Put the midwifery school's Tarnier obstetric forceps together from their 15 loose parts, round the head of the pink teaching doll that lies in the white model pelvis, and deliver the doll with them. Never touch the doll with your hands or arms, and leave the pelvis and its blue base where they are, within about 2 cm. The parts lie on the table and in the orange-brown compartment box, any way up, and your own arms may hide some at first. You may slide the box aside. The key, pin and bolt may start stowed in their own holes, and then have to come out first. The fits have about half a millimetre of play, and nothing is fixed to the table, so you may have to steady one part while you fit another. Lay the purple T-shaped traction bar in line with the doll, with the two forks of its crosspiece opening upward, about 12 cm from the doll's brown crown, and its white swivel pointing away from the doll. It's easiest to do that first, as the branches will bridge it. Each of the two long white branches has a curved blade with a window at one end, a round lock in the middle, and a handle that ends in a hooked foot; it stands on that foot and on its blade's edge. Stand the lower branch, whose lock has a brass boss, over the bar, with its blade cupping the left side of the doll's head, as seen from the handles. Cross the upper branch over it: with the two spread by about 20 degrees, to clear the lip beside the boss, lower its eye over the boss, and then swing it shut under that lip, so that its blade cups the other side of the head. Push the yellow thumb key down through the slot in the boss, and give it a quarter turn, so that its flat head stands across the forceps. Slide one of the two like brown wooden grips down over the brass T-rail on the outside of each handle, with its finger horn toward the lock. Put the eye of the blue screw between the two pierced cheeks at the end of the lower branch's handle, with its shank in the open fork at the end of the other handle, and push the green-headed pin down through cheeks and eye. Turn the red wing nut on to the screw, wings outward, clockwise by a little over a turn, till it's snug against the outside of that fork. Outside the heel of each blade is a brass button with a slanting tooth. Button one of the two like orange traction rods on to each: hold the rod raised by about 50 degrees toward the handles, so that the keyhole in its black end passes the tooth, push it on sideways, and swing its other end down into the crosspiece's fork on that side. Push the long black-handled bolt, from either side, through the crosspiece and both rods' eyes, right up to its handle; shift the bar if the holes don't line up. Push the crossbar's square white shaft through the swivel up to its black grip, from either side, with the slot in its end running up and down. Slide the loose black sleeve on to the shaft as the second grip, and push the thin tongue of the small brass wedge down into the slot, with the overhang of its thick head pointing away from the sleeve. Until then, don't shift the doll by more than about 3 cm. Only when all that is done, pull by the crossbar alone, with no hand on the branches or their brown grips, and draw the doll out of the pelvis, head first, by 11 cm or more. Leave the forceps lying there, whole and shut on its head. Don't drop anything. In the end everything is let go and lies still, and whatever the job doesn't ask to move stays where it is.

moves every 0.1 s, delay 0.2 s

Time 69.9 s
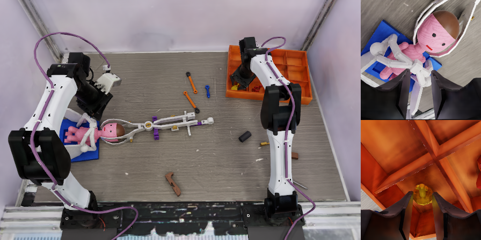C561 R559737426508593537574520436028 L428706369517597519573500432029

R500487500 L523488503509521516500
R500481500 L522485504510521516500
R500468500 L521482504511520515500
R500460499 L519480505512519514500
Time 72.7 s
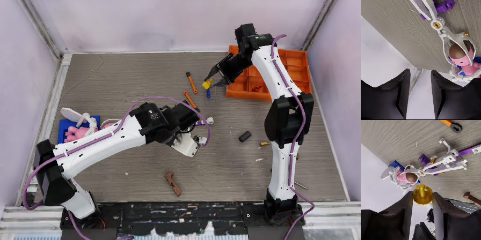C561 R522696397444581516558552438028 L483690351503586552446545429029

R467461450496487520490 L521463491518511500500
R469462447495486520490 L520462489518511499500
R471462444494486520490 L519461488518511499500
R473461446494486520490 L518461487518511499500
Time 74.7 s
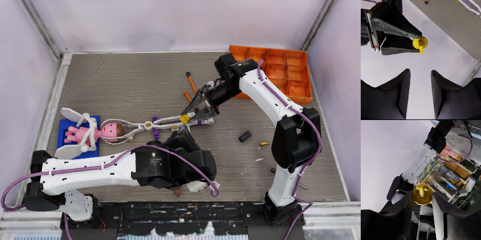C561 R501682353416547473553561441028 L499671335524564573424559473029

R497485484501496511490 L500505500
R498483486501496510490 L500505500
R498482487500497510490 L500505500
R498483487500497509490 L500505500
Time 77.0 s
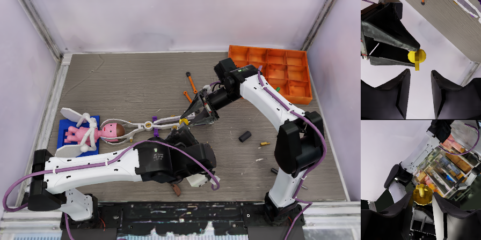C561 R500679348413538470549566443028 L500676339522566572425558470029

L505504509
L505505509
L505505508
L505505508
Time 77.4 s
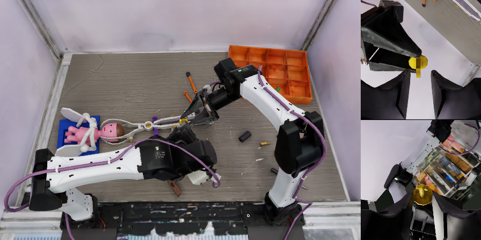C561 R500679348413538470549566443028 L501677341523566572425559470029

L504503507
L503501505
L503499503
L502499502
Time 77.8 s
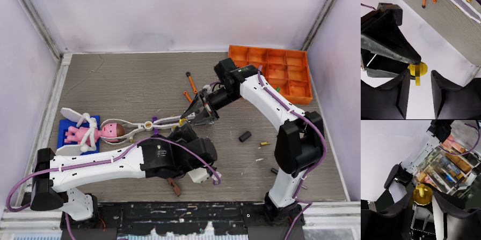C561 R500679348413538470549566443028 L501679343523566572425559470029

L502499502
L501499502
hold
hold
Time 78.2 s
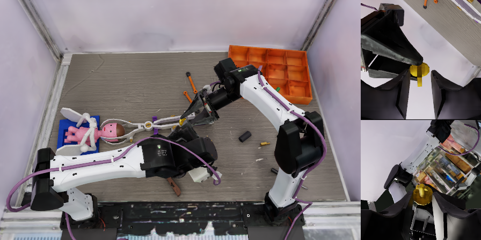C561 R500679348413538470549566443028 L502679343524565572425559471029

L500500500500500500471
L500500500500500499471
L500500500500500499482
L500500500500500499495
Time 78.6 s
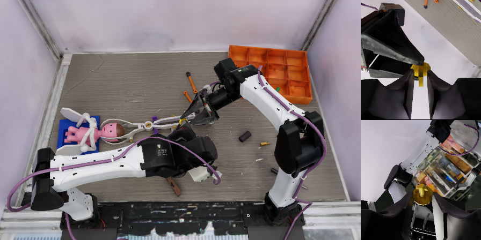C561 R500679348413538470549566443028 L502679343524565572425559471012

L500499500500500500495
L500499500500500500495
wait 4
R500499500500500501514
R500499500500500501509
R500499500500499501508
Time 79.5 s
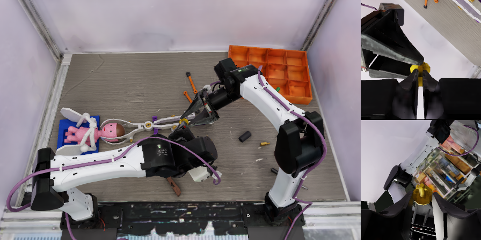C561 R500679348413539470549566443028 L502679343523565572425559471006

hold
hold
hold
hold
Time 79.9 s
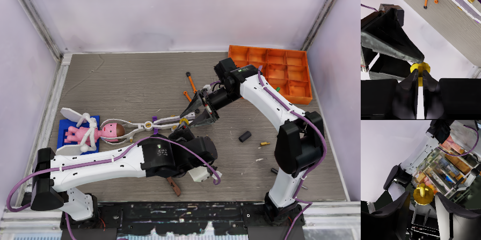C561 R500679348413539470549566443036 L502679343524565572425559471006

hold
hold
R505498503
R510497505
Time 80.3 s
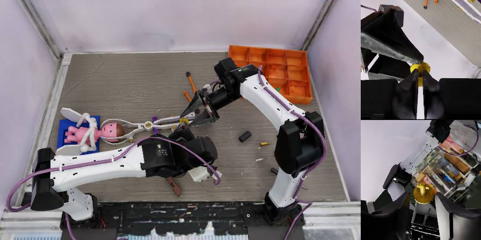C561 R500678348413538470549567444036 L502679343524565572425559471006

R513497507
R512500506
R511502505497501498500
R510502503497501498500
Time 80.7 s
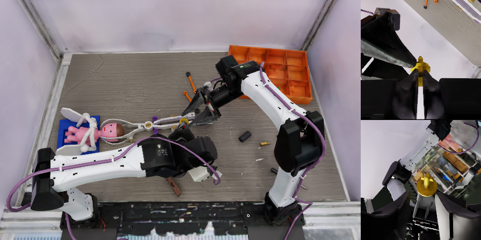C561 R502676349413538470549569446036 L502679343524565572425559471006

R510502504497501499500
R511502505
R511502506
R510502505
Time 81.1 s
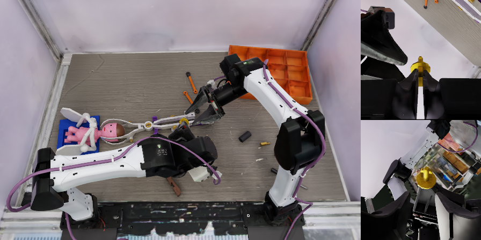C561 R504675349413538470549568446036 L502679343524565572425559471006

R507502504
R505503503
R503504503
R502505503
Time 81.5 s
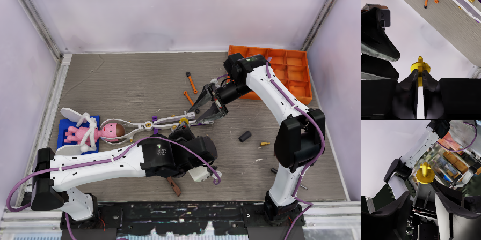C561 R506674350413538470549568445036 L502679343524565572425559471006

R502505504
R502505504
R502504503
R501503502
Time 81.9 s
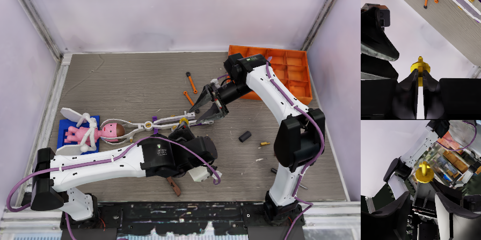C561 R507675350413538469549568445036 L502679343524565572425559471006

hold
hold
hold
R502500500500500499540
R505499501500500499540
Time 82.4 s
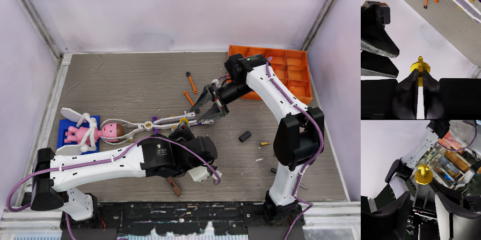C561 R507675351413538470549567444036 L502679343524565572425559471006

R511502498503499493540
R516505496507499487515
R520510492511498480510
R523514489514498475500
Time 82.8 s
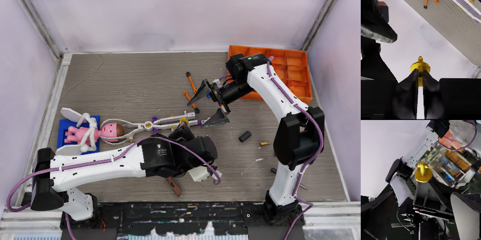C561 R509675351413540470550566444087 L502679343524565572425559471006

R527513488517498472500
R531511488519498471500
R534512491519499471500
R536515493518500470500
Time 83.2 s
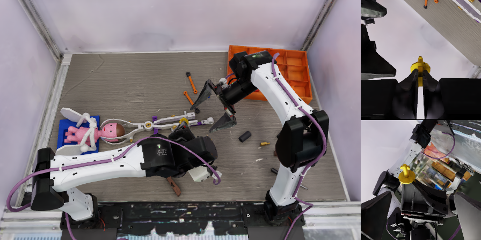C561 R513679349422557472562560450088 L502679343524565572425559471006

R539520496517501470500
R541522498517502469500
R544526499517502469500
R546529501517503469500
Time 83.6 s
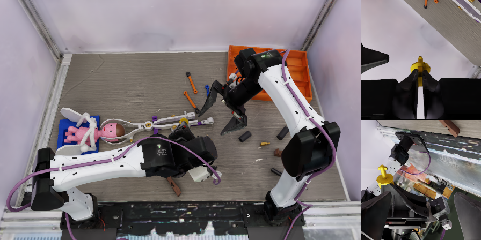C561 R523682347440578483577550460088 L502679343524565572425559471006

R547532504517504469500
R548532509518505469500
R549533512519505469500
R550533515520506470500
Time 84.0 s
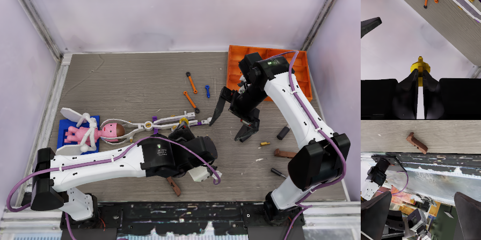C561 R532689345459591492586536464088 L502679343524565572425559471006

R552532516521507470500
R552530517522507470500
R553526518522508470500
R553524519523509470500
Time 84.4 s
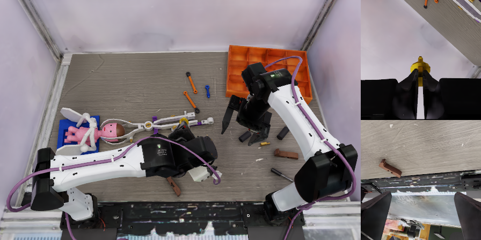C561 R544698345481598504592519465088 L502679343524565572425559471006

R541515519519507477500
R529507518515506484500
R518499518512505489500 L499504503498499499495
R514499515509504492500 L497507506496497499495
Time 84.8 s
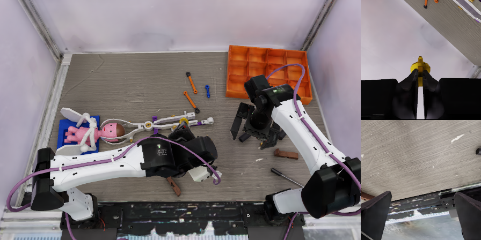C561 R556706346503598518593504464088 L502679343524565572425559471006

R512499511507504493500 L494516515491493498495
R511499510507504493500 L491525521486489497495
R510499508506503494500 L488533524481487496495
R508499505504503495500 L486537522478486495495
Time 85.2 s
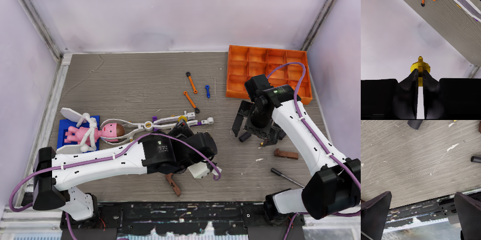C561 R557706348506597522593503463088 L500681348519568571427558464006

R505499503503502497500 L485537518477485493495
R503500501 L484536515476485492495
L484535512476484491495
L483535511476484491495
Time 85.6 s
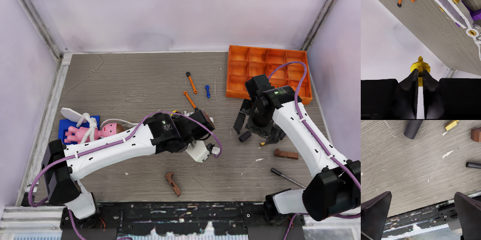C561 R559705350511596526592501460088 L494690358510578561437553443006

L483533508477483490495
L483533506477483490495
L483531504477483489495
L484529503478483489495
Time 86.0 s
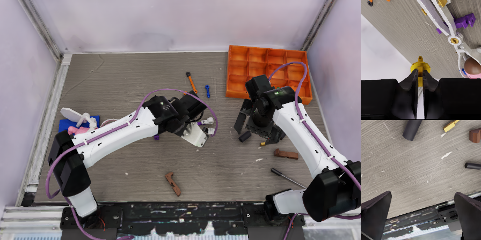C561 R559705350511596526592500460088 L487698364505588547454544423006

L484527502478482489495
L485526500478482489495
L485525499478481488495
L485524497479481488495
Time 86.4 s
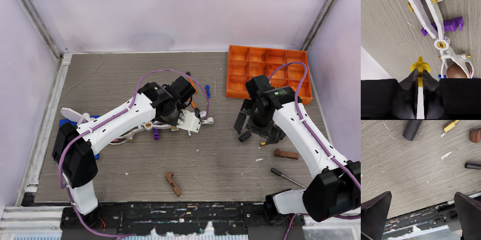C561 R559705350511596526592500460088 L480705369504594534473534410006

L485522496479481487495
L486520495479481487495
L488518494480482487495
L491516493481483487495
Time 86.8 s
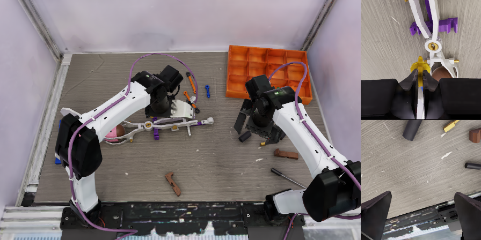C561 R559705350511596526592500460088 L473711372507598520495521402006

L495514491483486488495
L501513489487490490495
L505512488490494492495
L507511487491497493495
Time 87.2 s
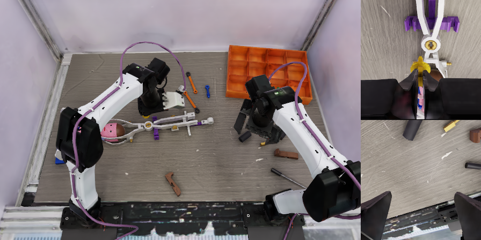C561 R559705349511596526592500460088 L468715374512599511512509401006

L506513488492498494495
L504516489492498494495
L503518490492497495495
L503517489493498495495
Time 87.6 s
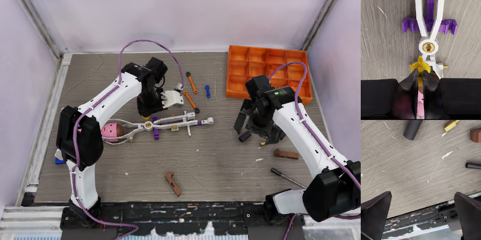C561 R559705349510596526592501460088 L469716374514599509515507401006

L505514490493498495495
L506511489494499495495
L506509490494499495495
L505508490494499496495
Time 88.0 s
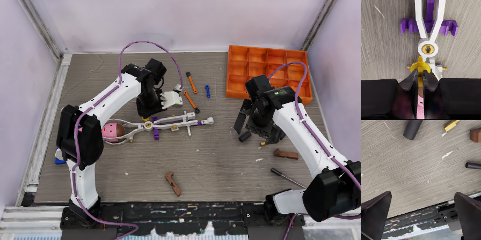C561 R559705349510596526592501460088 L468718373514599508516506401006

L505508490494499496495
L504508490495500496495
L503506492496500497495
L502503495
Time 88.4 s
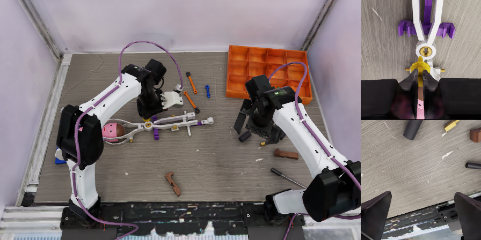C561 R559705349510596526592501460088 L469719372516599506517503401006

L502499500
L501498501
L500498501
L500498501
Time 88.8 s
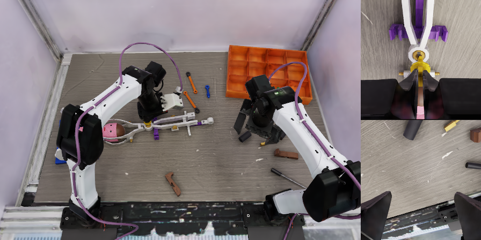C561 R559705349510596526592501460088 L470720371518598502517499401006

L499498501
L499498501
L499498501
L499498501
L499498501
L500498501
L500498501
L500498501
L500498501
L500498501
L500498501
L500498501
L500498501
L499500502
L499501502501499501495
L499501502
L499501502
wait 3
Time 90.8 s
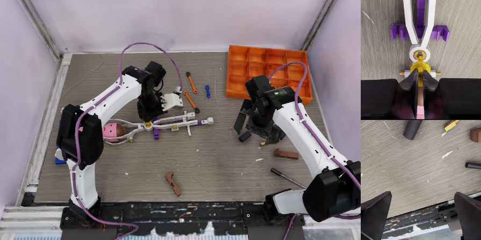C561 R559706349510596526592501460088 L470720371518598503517500401006

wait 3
L500503500
L500505500
L500507500
L499508499
L499511498
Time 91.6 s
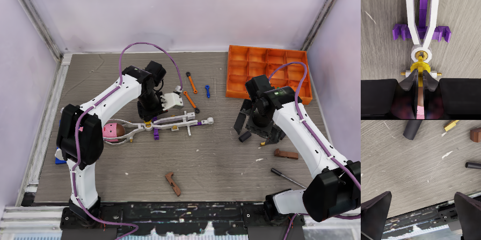C561 R559706349510596526592501460088 L470720372518598504518501402006

L498512497
L498511497
L498509497
L498508497
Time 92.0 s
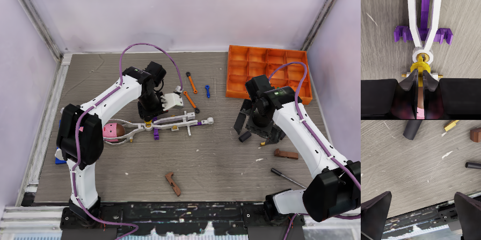C561 R559706349510596526592501460088 L470722372518598505518502402006

L498508497
L498508497
L498508497
L498508497
L498508496
L498507496
L498506496
L498505496
L498505496497500500495
L498504496497500500495
L498503496497500500495
L498502496497500500495
L498502495497500500495
L498502495497500500495
L497502494497500500495
L497503493497500500495
L497503492497500500495
L497503492497500500495
L497504492497500500495
L497505492497500500495
L497506493496500501495
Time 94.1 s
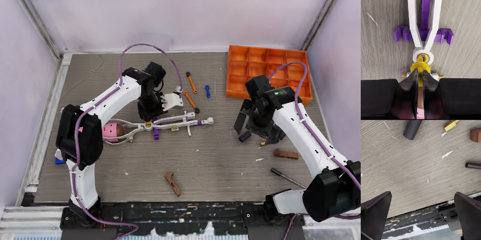C561 R559706349510596526592501460088 L470722372519598506518503402006

L497506493496500501495
L497507494496500501495
L498507495496500501495
L498508495496500501495
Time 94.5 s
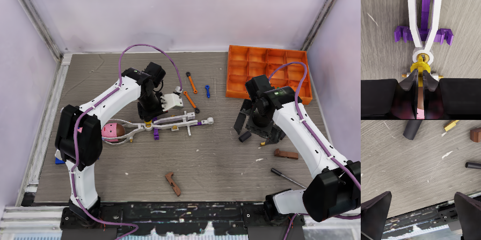C561 R559706349510596526592501460088 L470722372519598506518503402006

L498509496496500501495
L498509496496500501495
L498509496496500501495
L498509496496500501495
L498509496496500501495
L498509496496500501495
L498509496496500501495
L498509496496500501495
L499509496496500501495
L498509496496500502495
L499506497496500502495
L499503498496500502495
L500501500496500502495
L500498501496500501495
L499497498497500501495
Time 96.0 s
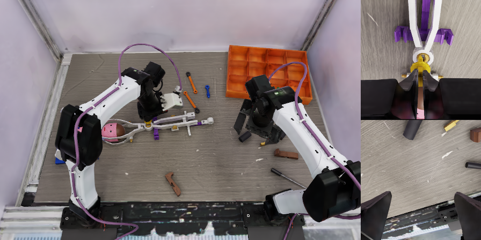C561 R559706349510596526592501460088 L470722372519598505518502402006

L498496496
L499496496
L499496496
L499496496
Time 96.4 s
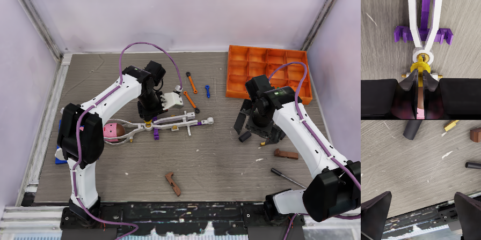C561 R559706349510596526592501460088 L470721372519598504518500402006

L499496497
L499496497
L499496497
L499496497
L499496497
L499496497
L499496498
L501496500
L503496504
L504496506503500498495
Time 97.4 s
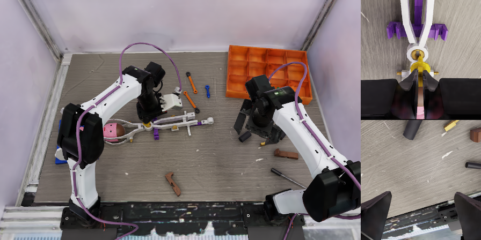C561 R559706349510596526592501460088 L469721370517599500518497402006

L504496506503500498495
L503496505503500498495
L503496505
L503497504
L503497504
L502497503
L501497502
L501497501
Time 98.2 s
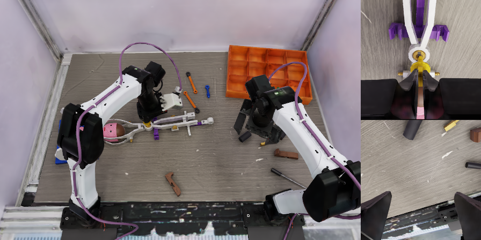C561 R559706349510596526592501460088 L469721371518598502518498402006

L500498500
hold
hold
hold
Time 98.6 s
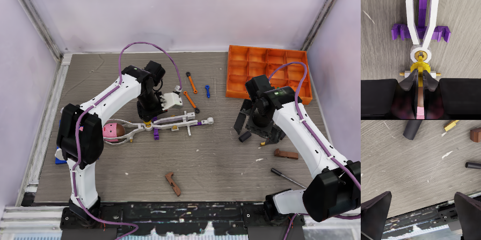C561 R559706349510596526592501460088 L470721372519598503518500402006

L500502498
L500501499
L500502498
L500502498499500501495
L500502498
L500502498
L499502498
L499502498
L499502498
L500502498
L499502498
L499502498
L499502498
L499502498
L499501498
L499502499
L499502499
L499501499
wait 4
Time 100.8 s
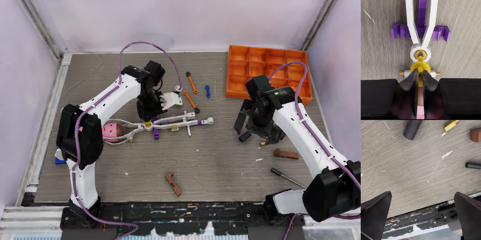C561 R559706349511596526592501460088 L470720371518598503519499402006

hold
L500503500
L500505500
L500507500
L500509500
L501509502
L502509504501501500495
L502508504
